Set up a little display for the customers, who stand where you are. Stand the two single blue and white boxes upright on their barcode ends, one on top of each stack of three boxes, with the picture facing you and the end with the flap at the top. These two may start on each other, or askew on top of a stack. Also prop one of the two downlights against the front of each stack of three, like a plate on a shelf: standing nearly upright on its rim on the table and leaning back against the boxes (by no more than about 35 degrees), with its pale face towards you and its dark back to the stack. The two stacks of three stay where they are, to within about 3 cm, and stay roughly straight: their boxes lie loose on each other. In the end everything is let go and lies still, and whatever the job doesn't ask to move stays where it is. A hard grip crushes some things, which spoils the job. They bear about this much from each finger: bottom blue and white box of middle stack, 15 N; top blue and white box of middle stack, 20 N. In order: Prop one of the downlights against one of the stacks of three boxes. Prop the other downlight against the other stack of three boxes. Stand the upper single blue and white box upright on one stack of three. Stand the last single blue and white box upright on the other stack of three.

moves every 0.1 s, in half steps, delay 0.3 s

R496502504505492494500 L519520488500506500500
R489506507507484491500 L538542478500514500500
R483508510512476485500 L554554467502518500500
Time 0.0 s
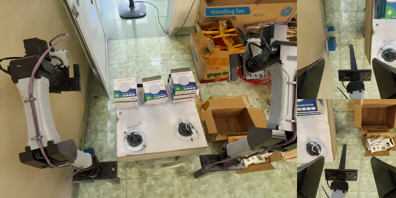C560 R595647355496587548600501507087 L420646347497586551600501504087

R483502510516472484500 L557542470510522501500
R487494511520472480500 L555536475516522502500
R489490513522472480500 L554538481516520502500
R488492515522472478500 L556544484514520501500
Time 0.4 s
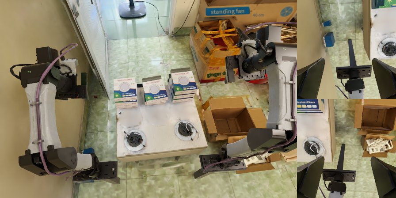C560 R593650356494588547599500513087 L424654343501589545600500499087

R488494517520472478500 L556544484512520501500
R490494517520472478500 L554544483512518499500
R490494519522472478500 L554544481512516499500
R490494517522472480500 L554546481512516499500
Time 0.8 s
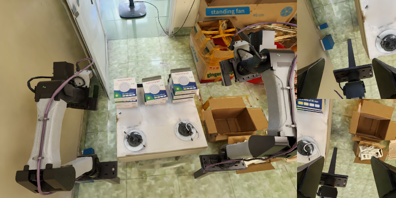C560 R590652357493585552595490528087 L435664336508589545599500483087

R490492517522472480500 L554546481512516499500
R490490519522472480500 L554546483512514497500
R488490521522470478500 L554546483512514497500
R488492519522470478500 L556546484512514497500
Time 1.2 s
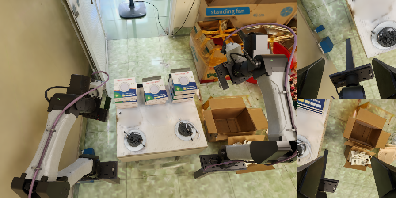C560 R588654359492582556589480541087 L445674330514589544596500470087

R488490519524470478500 L556546484513512495500
R488490519524472480500 L556548486511512495500
R488488521524472480500 L558548486511512495500
R486488521524472480500 L560548486511512495500
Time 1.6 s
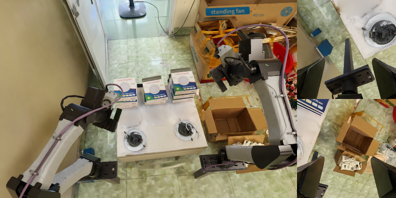C560 R586655361490580560580471552087 L453684324519589542591501458087

R486488521524472480500 L560548486511512493500
R486488519524472480500 L560546486511512493500
R486486519524472480500 L560542488511510491500
R488484519524474482500 L557538492511508491500
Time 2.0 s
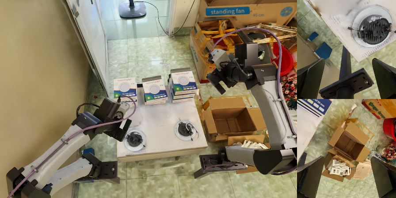C560 R583657363487577563569461561087 L462695318523589539585501447087

R488484519522478484500 L551534495509506493500
R490484517519482488500 L542528498509504493500
R491484513517484490500 L536522502509502493500
R495482510515488493500 L526512505509500493500
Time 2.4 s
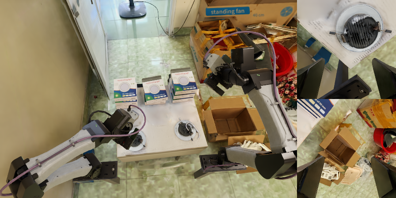C560 R581658364485574566557452567087 L470703313528588538579501439087

R489484511517482490500 L517504510507498495500
R483488512519476488500 L511498509504496496500
R480490514522472486500 L507498509504496496500
R480490514522472486500 L505498507
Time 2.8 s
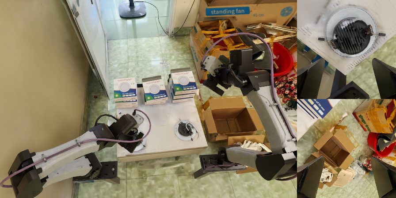C560 R581658366484572567549447569087 L474707311530587538577501436087

R476486516522472486500 L505496507504498496500
R472484517521470488500 L505498507
R474482515521474490500 L505498507
R481482512517480496500 L505498507
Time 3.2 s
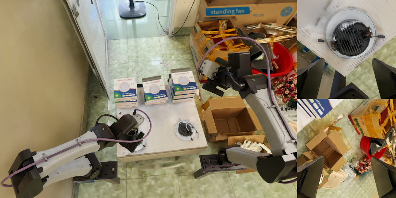C560 R580660367483571569539441571087 L474707312530587539577501437087

R485478507514486499500 L504498504
R487478505512490501500 L504498504
R490480503512492503500 L504498504
R490480503512494503500 L504498504
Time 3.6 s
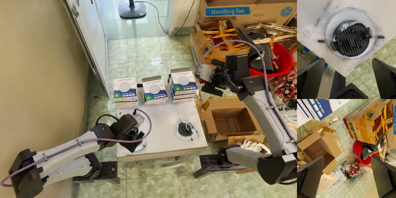C560 R578661369480569570527436572087 L475707312531587539577501437087

R490480503510494503500 L504498504
R490482503510494503500 L504498504
R490484503510496503500 L504498504
R490484503510496503500
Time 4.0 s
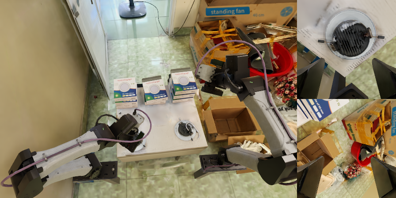C560 R578660369479568570526435571087 L475707312531587539577501437087

R490484503510496503500
R492484501508496503500
R492484501508496503500
R492484501508496503500
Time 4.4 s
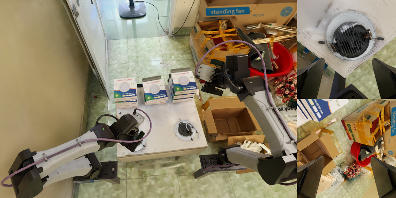C560 R578660369479568570526434571087 L475707312531586540578501437087

R492484501508496503500
R492484501508496503500
R492484501508496503500
R492484501508496503500
R492488501506496503500
R494494501
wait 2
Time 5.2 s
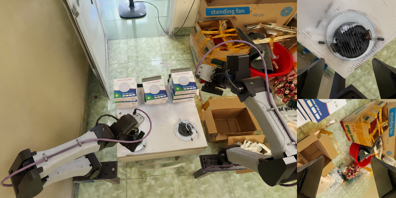C560 R577659369478566572526433570087 L475707313531586540578501437087

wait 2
L515514512
L526528521
L526530521
L522534518
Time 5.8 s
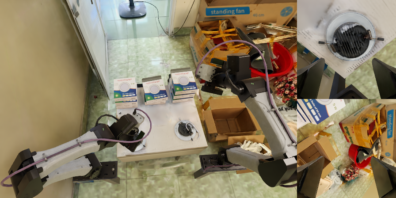C560 R576658369476565572525432569087 L475707313531586541578501437087

L520528516
L517530514
L511524511
L507520509
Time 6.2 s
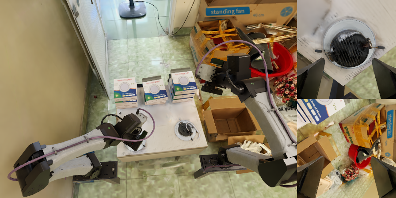C560 R576658369476565572525432569087 L478712315531586540578501437087

L505518507
L502522504
L500526502
L500526502
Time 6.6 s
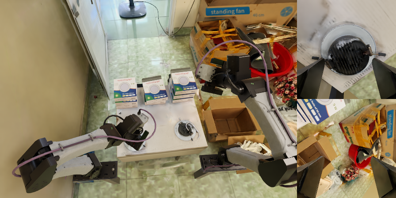C560 R576658369476565572525432569087 L480715316532586541578501437087

L502522502
L502514504
L502508504
L500506502
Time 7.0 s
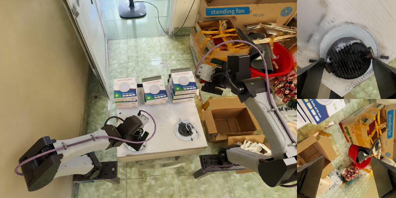C560 R576658369476565572525432569087 L480717316532586541578501437087

L498508502
L498508500
L498508500
L496508500
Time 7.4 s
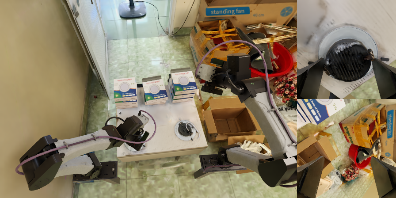C560 R576658369476565572525432569087 L480718316532585541578501437087

L496508500
L496508500
L496508500
L496508500
L498508500
L498506500
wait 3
L500500500500500500460
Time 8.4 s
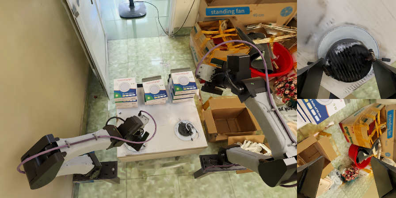C560 R576658369476565572525432569087 L480719316531586540578501437087

L500500500500500500460
L500500500500500500460
L500500500500500500460
L500500500500500500460
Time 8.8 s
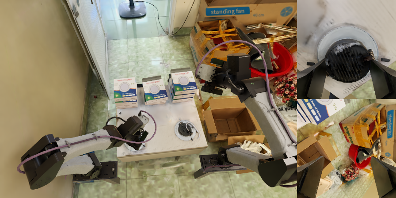C560 R576658369476565572525432569087 L480719316531586540578501437074

hold
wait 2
R500500500500500500460 L500474500
R500500500500500500460 L500448500
R500500500500500500462 L500424502
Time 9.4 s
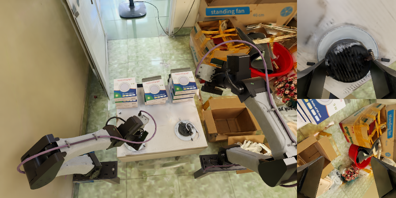C560 R576658369476565572525432569087 L480719316531586540578501437074

R500500500500500500486 L504402504
R477502492504486496492 L514400522501506492490
R453504485509474493500 L517408532497512488490
R453502483511472493500 L513432527493514487490
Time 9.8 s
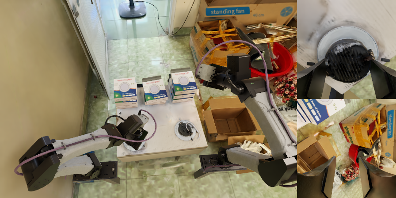C560 R576658370476565572525432569038 L480714316531586540578501437074

R454488481515472495500 L525436531492522483490
R455478483519472496500 L537440534490530479490
R450480481519468494500 L544434545490532475490
R448484481517466494500 L551428549493534469490
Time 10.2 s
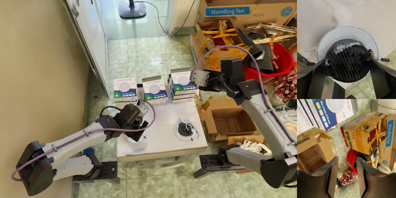C560 R570662368470566569515432572034 L482703323536583542578498437074

R450486481517468494500 L555424548493536467490
R449484483517468494500 L556424546493536467490
R448484481519468494500 L556422546493538465490
R448484481519466496500 L556422544491538465490
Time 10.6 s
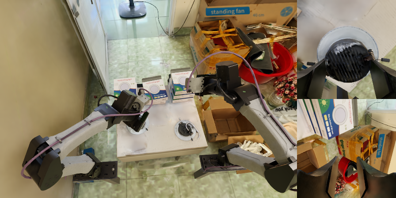C560 R562662365461564567501428569034 L486696332548581535571488431074

R450484481519468496500 L554422542491538465490
R450482481519468496500 L552420539492536463490
R448482481519466496500 L550420537492536463490
R450484481519466496500 L549420535492536463490
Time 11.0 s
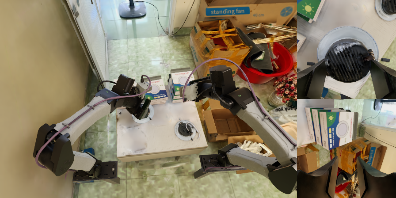C560 R553663363453562562486425564034 L492688343562574526560477423074

R448484481517466496500 L550420537490536463490
R446484480517466496500 L549420535490536463490
R446486480517466496500 L545420533488536463490
R444492480517464494500 L531438509489528471490
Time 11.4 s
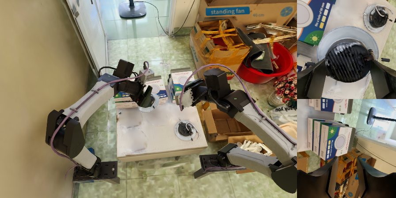C560 R546663361445561557474422557034 L498680352573566517548469418074

R445498482515466491500 L517456488490520479490
R447500485513468493500 L509468471489514487490
R465498490509478495500 L509470475491512487490
R471494491508482497500 L508476481493510489490
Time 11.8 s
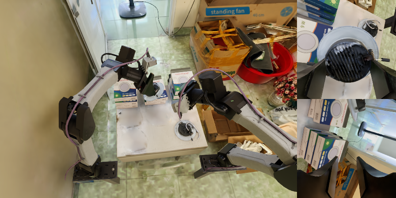C560 R536662357436559550461420545034 L504673363583556506532462413074

R475492491508482499500 L508480483495510489490
R473492491508482499500 L508482485495508489490
R475492493508484499500 L508486485495508489490
R477492494506486499500 L508488485495508489490
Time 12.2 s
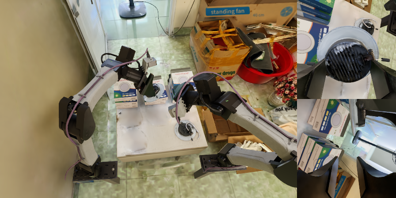C560 R530663355433560544453420537034 L504672361584555504530460414074

R477492494506486501500 L508490485495508489490
R479490494506488501500 L508492485495508489490
R481488494506488501500 L508490485495508489490
R484486496506492501500 L507488487497508488490
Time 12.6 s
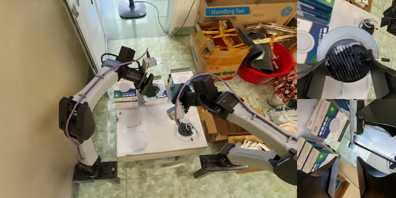C560 R526664354431560540448420531034 L504673361583555504530460414074

R490486499504494502500 L509484489497508488490
R494484501 L509484489497508488490
R496484502 L509480489499508488490
R496484502 L509480489499508488490
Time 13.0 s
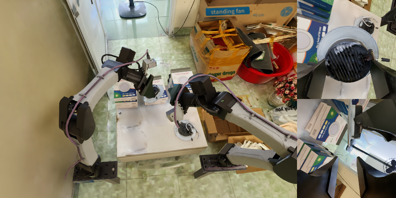C560 R524665353430560538446420527034 L504674361583555503531459414074

R498484504 L509480489499508488490
R498484504 L509480489497508488490
R498484504 L509480489497508488490
R498484504 L507482491499508490490
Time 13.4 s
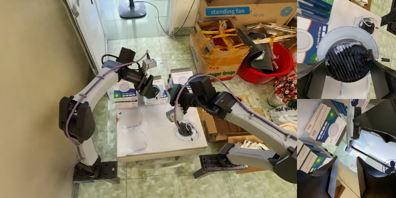C560 R524665353429560537446420527034 L504674361583555503530459414074

R498484504 L507484493499506492490
R498486504 L505484492499506492490
R498486504 L505484492499506492490
R498486504 L505484492499506492490
